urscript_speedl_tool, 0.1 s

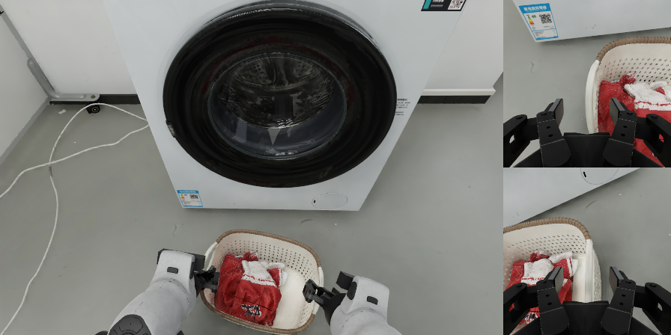R 155 748 223, -14 78 62, 92 33 -22, 55. L -141 748 274, 12 78 61, 98 -1 -18, 55. Camera 934, -1 79 62, 100 2 0

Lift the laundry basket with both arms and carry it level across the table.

speedl(in_tool([-0.007, -0.001, 0.005, 0.00, 0.00, 0.00]), a=5) # right
rq_move(90) # right
speedl(in_tool([-0.007, 0.000, 0.009, 0.00, 0.00, 0.00]), a=5) # left
rq_move(90) # left
